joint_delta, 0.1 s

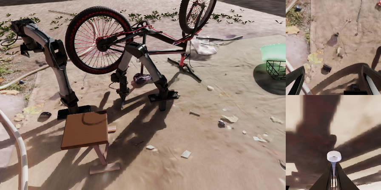R joints 48 129 65 -35 -20 69, 162 -41 23, -36 12 -92, -38 -92 3, 7. L joints 41 89 111 -88 17 37, 269 480 435, 48 3 -88, 2 -100 -2, 98. Camera -1000 119 951, 77 -21 -60, -27 -96 0

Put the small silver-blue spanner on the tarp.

R510518523499509474493
